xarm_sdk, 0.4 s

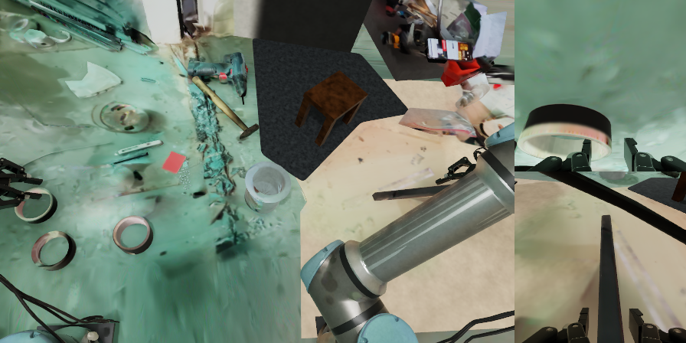R 404 -664 20, -6 71 -70, 100 9 0, 46. L 419 476 -17, 13 -76 -64, 99 17 -1, 38. Camera 11 5 866, 46 -12 -88, -5 -99 11
right.set_servo_cartesian([404.0, -664.4, 20.3, 179.9, -45.2, 95.2])
right.set_gripper_position(450)
left.set_servo_cartesian([418.5, 476.1, -17.1, -179.4, 50.1, 100.3])
left.set_gripper_position(372)

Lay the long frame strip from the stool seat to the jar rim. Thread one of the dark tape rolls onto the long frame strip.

right.set_servo_cartesian([403.6, -663.5, 18.0, 179.8, -45.0, 95.3])
right.set_gripper_position(4)
left.set_servo_cartesian([417.8, 475.7, -19.3, -179.4, 50.1, 100.2])
left.set_gripper_position(2)
